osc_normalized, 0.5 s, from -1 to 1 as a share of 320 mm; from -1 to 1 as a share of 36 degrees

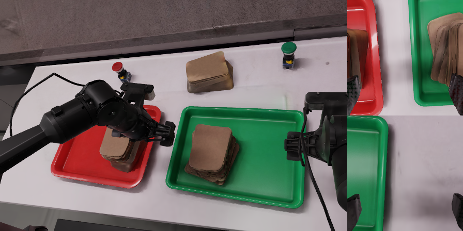R 257 -301 130, 35 -1 -93, -4 -100 0, 99. L 281 77 137, 18 -1 -98, -16 -99 -2, 99. Camera 10 -212 716, 46 34 -82, 14 -94 -31

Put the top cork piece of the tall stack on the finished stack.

[0.000, 0.000, 0.000, 0.000, 0.000, 0.000, -1.00, 0.031, 0.340, -0.057, -0.008, 0.015, -0.035, -1.00]
